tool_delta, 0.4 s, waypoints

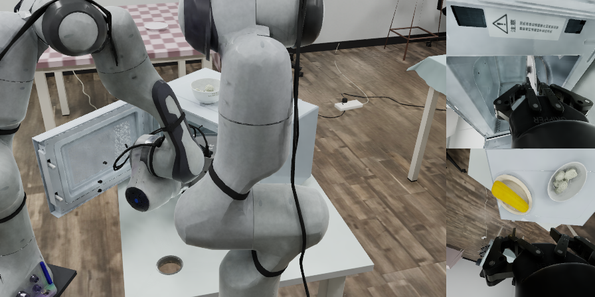R 82 428 1252, 31 93 18, -75 12 65, 88. L -44 746 1190, 46 19 87, -8 98 -17, 18. Camera 852, 0 52 86, 100 0 0

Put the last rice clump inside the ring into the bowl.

R500500500500500500500 L499509505481500501513
